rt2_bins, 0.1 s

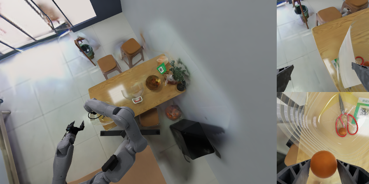R 393 -150 320, -21 3 -98, 97 -15 -21, 32. L 496 88 335, 51 -45 -73, -68 -73 -3, 81. Camera 157 -367 1402, 12 -13 -98, -73 -68 0

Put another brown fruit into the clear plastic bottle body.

0 130 142 119 131 128 134 255 128 128 128 128 128 128 1
